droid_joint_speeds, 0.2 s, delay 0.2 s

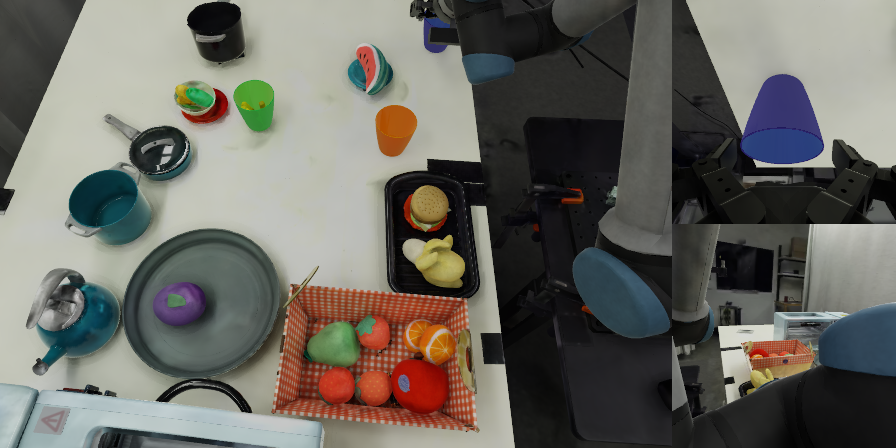R joints -247 -54 117 -190 -104 -162, 323 -573 88, 0 -64 -77, 100 0 0, 85. Camera 499 274 750, 2 -46 -89, -100 -7 1

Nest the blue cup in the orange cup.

[0.00, 0.03, -0.02, -0.01, 0.00, 0.00, 0.00]
